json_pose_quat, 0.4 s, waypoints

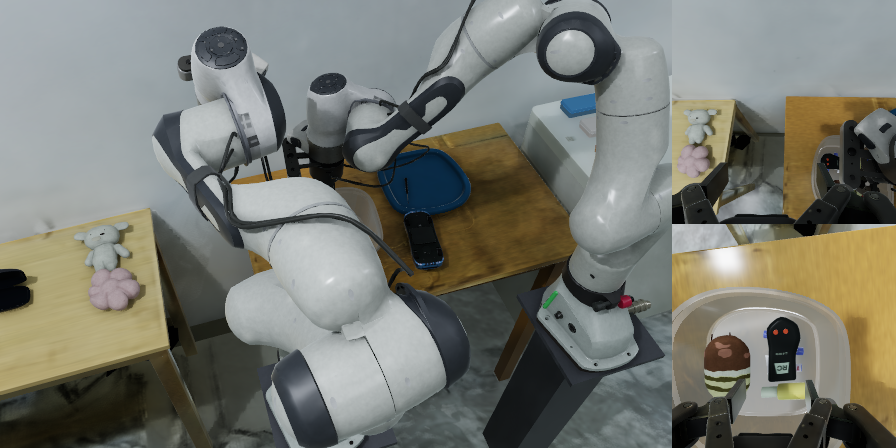R 379 162 124, 3 3 -100, 99 -12 2, 62. L 354 361 413, 50 0 -87, 2 -100 1, 87. Camera -513 416 1164, 61 -19 -77, -30 -95 0
{"right": {"position": [0.379, 0.162, 0.124], "rotation": [0.003, -0.750, -0.662, -0.019], "gripper": 0.062}, "left": {"position": [0.354, 0.361, 0.413], "rotation": [0.003, 0.966, 0.009, 0.259], "gripper": 0.087}}

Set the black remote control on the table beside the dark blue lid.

{"right": {"position": [0.387, 0.171, 0.113], "rotation": [0.008, -0.741, -0.672, -0.016]}}
